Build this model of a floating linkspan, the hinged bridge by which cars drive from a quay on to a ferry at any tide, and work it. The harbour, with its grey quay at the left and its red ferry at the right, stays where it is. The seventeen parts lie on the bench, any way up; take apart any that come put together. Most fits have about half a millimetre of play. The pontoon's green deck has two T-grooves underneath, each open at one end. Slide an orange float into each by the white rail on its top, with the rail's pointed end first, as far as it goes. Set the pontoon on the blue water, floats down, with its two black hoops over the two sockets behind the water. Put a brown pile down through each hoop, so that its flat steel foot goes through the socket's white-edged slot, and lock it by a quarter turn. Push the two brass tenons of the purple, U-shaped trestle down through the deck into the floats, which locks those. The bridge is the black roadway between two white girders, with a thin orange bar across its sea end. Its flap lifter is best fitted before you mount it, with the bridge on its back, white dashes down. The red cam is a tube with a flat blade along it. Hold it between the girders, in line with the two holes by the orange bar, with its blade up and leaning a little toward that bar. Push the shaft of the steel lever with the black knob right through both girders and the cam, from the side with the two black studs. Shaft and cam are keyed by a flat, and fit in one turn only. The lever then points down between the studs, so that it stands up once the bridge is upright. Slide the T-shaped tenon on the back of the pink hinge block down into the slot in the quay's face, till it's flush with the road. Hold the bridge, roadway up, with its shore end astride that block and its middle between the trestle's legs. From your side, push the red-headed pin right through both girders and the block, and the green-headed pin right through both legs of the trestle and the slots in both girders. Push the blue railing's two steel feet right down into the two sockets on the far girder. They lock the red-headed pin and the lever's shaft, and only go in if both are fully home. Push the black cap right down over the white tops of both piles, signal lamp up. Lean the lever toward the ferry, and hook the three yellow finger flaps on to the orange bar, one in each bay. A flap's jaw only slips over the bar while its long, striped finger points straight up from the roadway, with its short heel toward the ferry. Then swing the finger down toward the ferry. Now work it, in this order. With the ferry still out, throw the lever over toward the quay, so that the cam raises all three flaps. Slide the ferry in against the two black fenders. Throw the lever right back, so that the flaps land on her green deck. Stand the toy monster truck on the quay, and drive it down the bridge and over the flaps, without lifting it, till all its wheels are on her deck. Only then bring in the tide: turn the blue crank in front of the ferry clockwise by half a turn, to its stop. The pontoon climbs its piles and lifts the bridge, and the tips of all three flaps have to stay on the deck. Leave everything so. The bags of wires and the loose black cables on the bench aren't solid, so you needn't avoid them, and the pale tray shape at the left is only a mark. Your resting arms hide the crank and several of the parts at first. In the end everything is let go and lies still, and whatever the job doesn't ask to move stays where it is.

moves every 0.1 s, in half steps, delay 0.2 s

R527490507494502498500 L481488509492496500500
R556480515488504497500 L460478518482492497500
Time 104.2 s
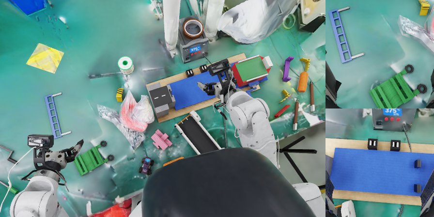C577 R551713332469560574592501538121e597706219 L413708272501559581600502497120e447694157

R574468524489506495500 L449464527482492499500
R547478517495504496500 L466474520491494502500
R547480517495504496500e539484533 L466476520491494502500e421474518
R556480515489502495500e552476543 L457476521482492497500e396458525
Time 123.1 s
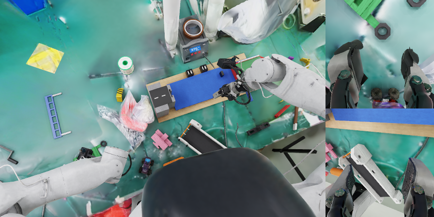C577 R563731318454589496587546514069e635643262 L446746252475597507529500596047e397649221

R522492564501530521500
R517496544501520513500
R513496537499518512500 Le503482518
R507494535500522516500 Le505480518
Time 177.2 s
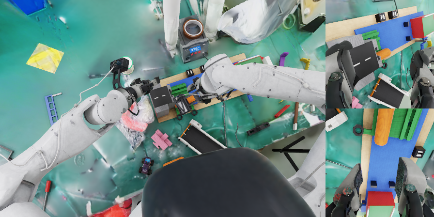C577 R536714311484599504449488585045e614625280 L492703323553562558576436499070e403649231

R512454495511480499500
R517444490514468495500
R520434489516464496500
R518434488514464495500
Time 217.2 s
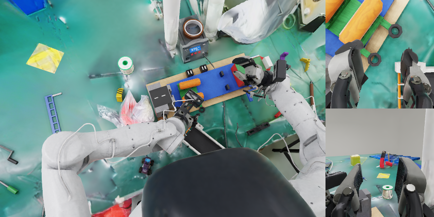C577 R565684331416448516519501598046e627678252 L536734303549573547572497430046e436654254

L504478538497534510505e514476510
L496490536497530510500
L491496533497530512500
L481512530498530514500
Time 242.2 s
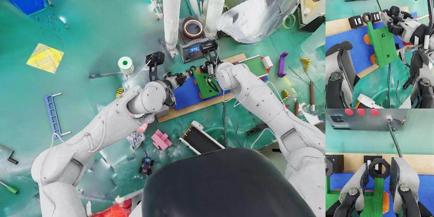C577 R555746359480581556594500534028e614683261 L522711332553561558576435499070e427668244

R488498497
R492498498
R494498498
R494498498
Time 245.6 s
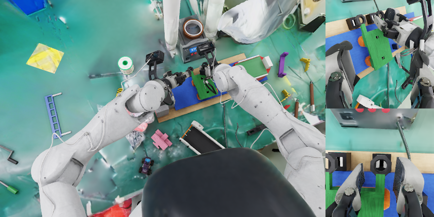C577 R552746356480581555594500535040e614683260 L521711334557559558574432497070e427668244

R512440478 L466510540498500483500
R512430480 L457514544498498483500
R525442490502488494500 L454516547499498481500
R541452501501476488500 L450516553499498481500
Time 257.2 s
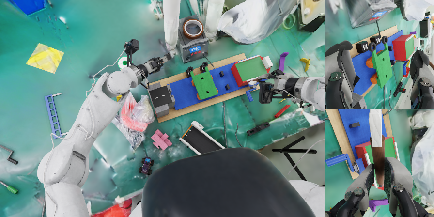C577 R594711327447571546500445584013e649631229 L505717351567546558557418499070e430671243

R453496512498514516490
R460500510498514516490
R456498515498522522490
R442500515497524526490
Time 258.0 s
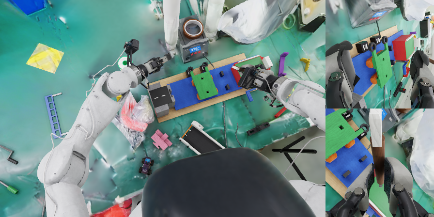C577 R577707336445554563542452577013e648637235 L505717351567546558557418499070e430671243

R426516519495522526490
R444514509495512517490
R445514510497514518490
R442516522498524522490
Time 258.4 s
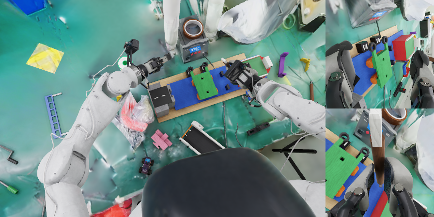C577 R562708341447545572563464569013e645646243 L505717351567546558557418499070e430671243

R431524516496524528490
R440524515496524528490
R446526516497524526490
R444526516496524528490e456578525
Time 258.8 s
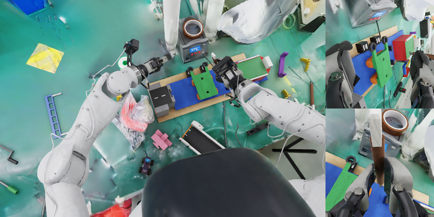C577 R553709346453537580578475557013e640655250 L505717351567546558557418499070e430671243

R441528519496524528490e444586522
R443532518497524526490
R458524511498516516490
R469526508497508510490
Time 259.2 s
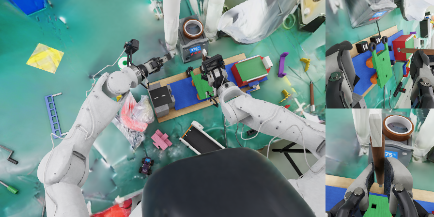C577 R543713350462529588591492541013e631668255 L505717351567546558557418499070e430671243

R479528509500508508490
R479530507498508508490
R482526503498506506490
R491514504
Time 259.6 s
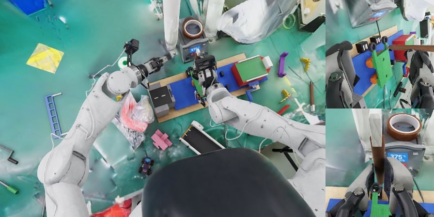C577 R536719352467527591594500534013e624677257 L505717351567546558557418499070e430671243

R496516499
R498518499
R498520499
R499520498e493518488
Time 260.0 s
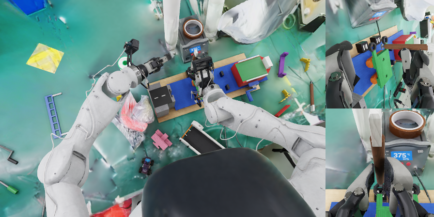C577 R536721353469526591595501532013e621680257 L505717351567546558557418499070e430671243

R497520497e494518486
R499520498
R499512498
R498506499
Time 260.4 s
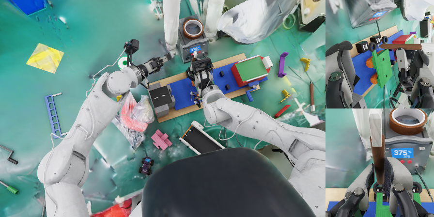C577 R535724353469526591595502532013e620682256 L505717351567546558557418499070e430671243

R498504499
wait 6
R499502498500496500490
R497506495499492502490
R502506499
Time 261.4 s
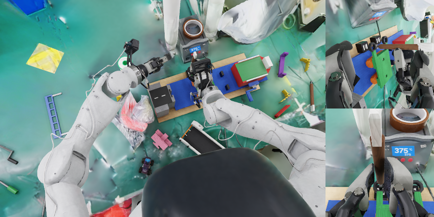C577 R534725353467526591594502534013e620683256 L505717351567546558557418499070e430671243

R504504499
R502508501
R500514500
R501524498
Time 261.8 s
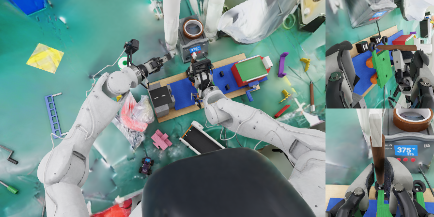C577 R535725352465526590593502536013e620683255 L505717351567546558557418499070e430671243

R499528498
R501530496
R499528496
R499522498
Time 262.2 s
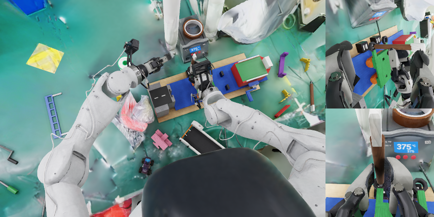C577 R535730353465526590594502535013e619684255 L505717351567546558557418499070e430671243

R499518498
R499516498
R497514497
R497510497
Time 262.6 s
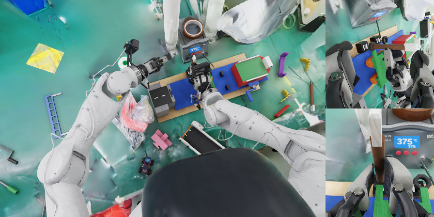C577 R535733353466526590594502535013e618685254 L505717351567546558557418499070e430671243

R499504498
R499506498
R499508498
R499512498
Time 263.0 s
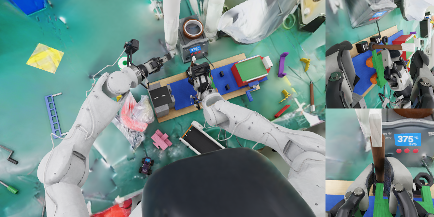C577 R535734353466526590594502535013e617686254 L505717351567546558557418499070e430671243

R497516497
R497512497
R497510495
R499506496
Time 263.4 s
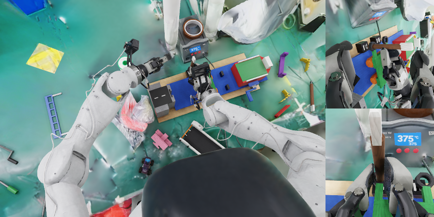C577 R535736353465525590594502535013e617686254 L505717351567546558557418499070e430671243

R499504498
R499504498
R499504498
R499504498
R499504498
hold
R501498498
R501492498502500499490
R500490500504500499490
R498490501506500502490
R499490502
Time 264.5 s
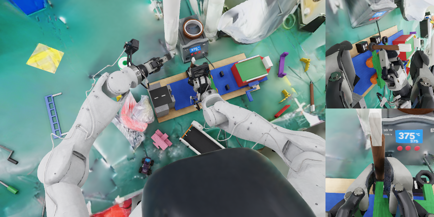C577 R535736352465526590593502536012e616686254 L505717351567546558557418499070e430671243

R499494502
R499498502
R499502502
R501506502
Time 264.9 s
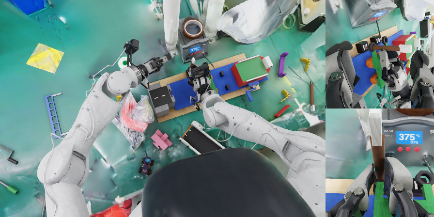C577 R535736352465525590593502536012e616686254 L505717351567546558557418499070e430671243

R500506500
hold
hold
hold
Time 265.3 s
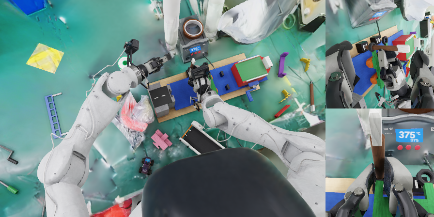C577 R535737352465524591593502535012e616687254 L505717351567546558557418499070e430671243

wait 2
R499502502
R499504502498500499490
R499506502
R499506502496500499490
R499504502
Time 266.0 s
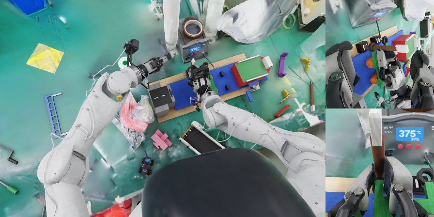C577 R535738352465525590593502536012e616687254 L505717351567546558557418499070e430671243

hold
hold
hold
R500500500500500500516
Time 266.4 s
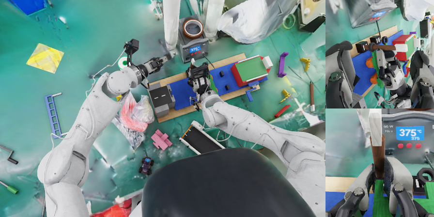C577 R535738352465526590593502535012e615687254 L505717351567546558557418499070e430671243

R500500500500500500516
R500500500500500500513
hold
hold
hold
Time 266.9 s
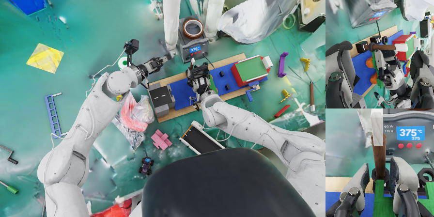C577 R535738352465526590593502536027e616687254 L505717351567546558557418499070e430671243

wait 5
R508494477 L504492476509488505500
R517488455 L509484453518474509500
R519470445 L520482433519476507500
R519454447 L526484435517482505500
R514452458 L519488447514484504500
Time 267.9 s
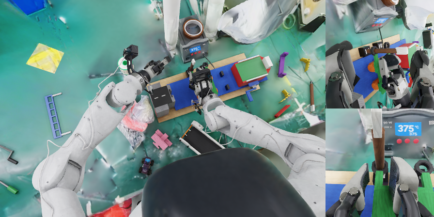C577 R537737347466526590594502535027e619686252 L504714346556543570561421500070e425674237

R505444483493504502500 L516490450511484505500
R497432503487510503500 L514490450513482506500
R491412516488510505500e504488509 L516490448513482506500e514540458
R489414524481510507500e497490518 L518490441515480506500e523548454
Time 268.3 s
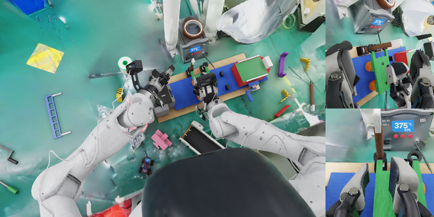C577 R540727340469532590595504531027e626680250 L507711336542536583565424500070e424681228

R491420526473512507500 L519482437517476505500
R490436522484508506500 L520488451512484503500
R488448522482506503505 L521490452512484503500
R491472516469508500505 L512484447517474507500
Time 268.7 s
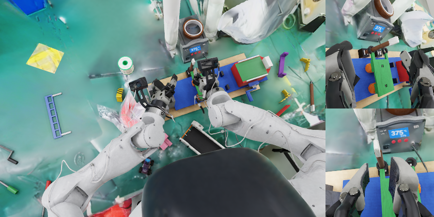C577 R539713345474544586597511523027e625677255 L509708325528528592568427502070e428689220

R491468518483506502500e481496526 L520494456510486503500
R493478519484506500500e475502524 L516504479
R494496513469506498500
R495490517465508499500
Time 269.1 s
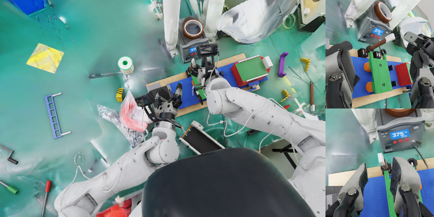C577 R537711346478561576598514517031e620675262 L511706318516522596570429504070e433694216

R496486522465510499500
R495496517466508497500
R495498519466508495500
R497504518464506494500
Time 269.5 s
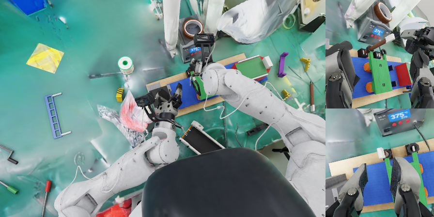C577 R537712348484580558599515508031e612675269 L511706319516522596570429504070e433694216

R495504517464506494500
R498506514465506492500
R497506512465506492500
R499506512465506492500
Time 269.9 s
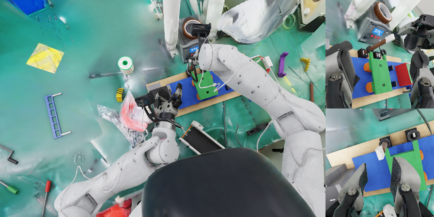C577 R536714349489592537599512501031e604669278 L511706319516522596570429504070e433694216

R499506512467506491500
R501502511481504493500
R503500511489504495500
R498506506485502496500
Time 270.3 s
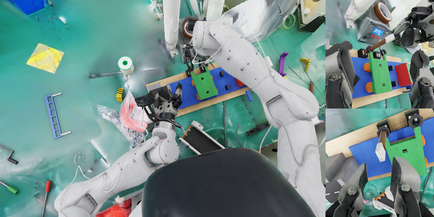C577 R536717350495599514600506495031e594659285 L511706319516522596570429504070e433694216

R498508506483502495500
R500506508485502494500
R502506507489502495500
R502502507
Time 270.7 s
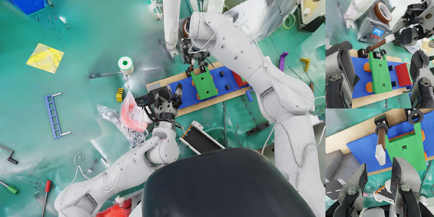C577 R536719351498600501600502493031e587653288 L511706319516522596570429504070e433694216

R501498504
hold
hold
hold
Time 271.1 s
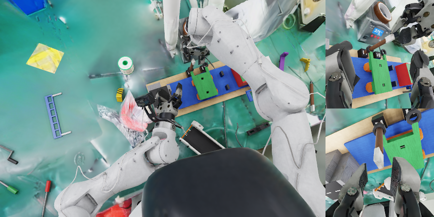C577 R536719351499600499600501492031e583651289 L511706319516522596570429504070e433694216

hold
R501522498502498501500
R501542498504494501500
R502546494502494501500
R501536496
R499528498e500498500
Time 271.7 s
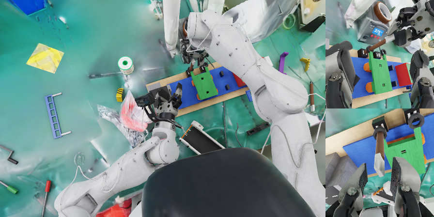C577 R536725351499600501600501495031e583653289 L511706319516522596570429504070e433694216

R498526499e498494501
R507520504
R503516503
R500518500
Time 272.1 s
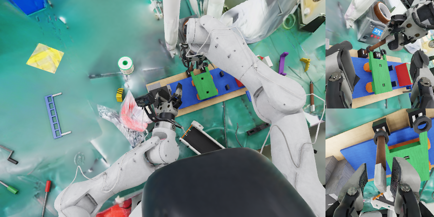C577 R535729351499600500600502496031e583654289 L511706319516522596570429504070e433694216

R501518498
R501518498
R500514500e499492502
R500506500e499488502
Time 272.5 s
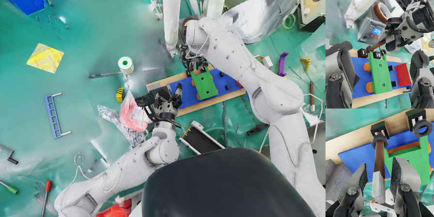C577 R536733351499600501600501496031e582654288 L511706319516522596570429504070e433694216

R507500504
R503498503502500501469
R501500502500500500469
R502500501500500500481
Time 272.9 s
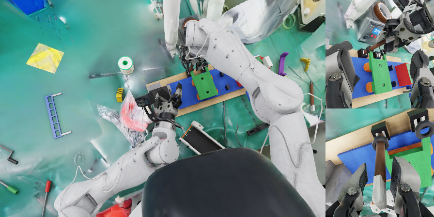C577 R535733351499600501600501496020e582654289 L511706319516522596570429504070e433694216

R500500500500500500487
R500500500500500500487
R500502500500500500487
hold
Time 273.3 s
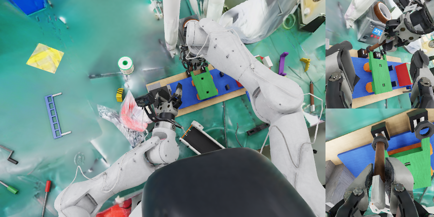C577 R536733351499600501600502496014e582654289 L511706319516522596570429504070e433694216

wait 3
R500500500500484500490
R500500500500468500490
R502500501500464500490
R500500500500464500490
R500500500501462498490
